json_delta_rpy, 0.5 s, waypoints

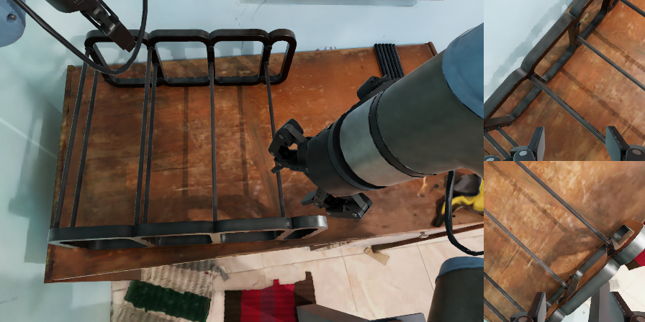R 324 -68 328, 13 18 -97, -77 -61 -22, 59. L 626 191 330, 25 -20 -95, -78 -62 -8, 59. Camera 207 42 728, 37 -9 -93, -12 -99 5

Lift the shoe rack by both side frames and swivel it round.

{"right": {"position": {"x": -21.2, "y": 124.3, "z": -68.9}, "rotation": {"roll": 12.2, "pitch": 17.7, "yaw": -26.4}, "grip": 0.68}, "left": {"position": {"x": 105.7, "y": -74.5, "z": -67.8}, "rotation": {"roll": 3.2, "pitch": 6.0, "yaw": -30.3}}}
